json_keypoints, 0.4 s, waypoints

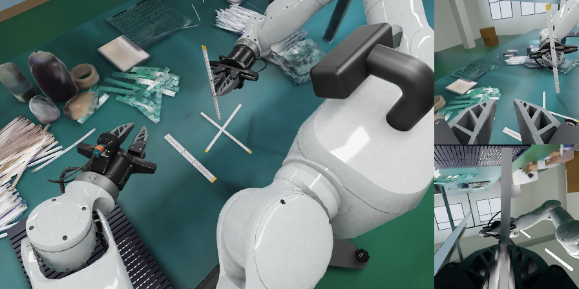R 327 -21 277, -26 97 0, -95 -26 17, 8. L 343 201 316, 52 -80 -29, -85 -51 -14, 19. Camera -9 310 798, 36 -36 -86, -71 -71 0
{"right": {"points": [358.5, -137.3, 277.0, 340.7, -17.8, 275.0, 313.7, -25.1, 279.9]}, "left": {"points": [280.2, 296.6, 351.5, 326.4, 190.7, 313.5, 359.6, 210.5, 318.9]}}

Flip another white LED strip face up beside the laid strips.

{"right": {"points": [358.3, -137.3, 277.2, 336.5, -18.9, 275.9, 317.5, -24.0, 279.3]}, "left": {"points": [294.9, 149.5, 328.7, 306.4, 28.6, 328.2, 343.0, 38.0, 324.7]}}
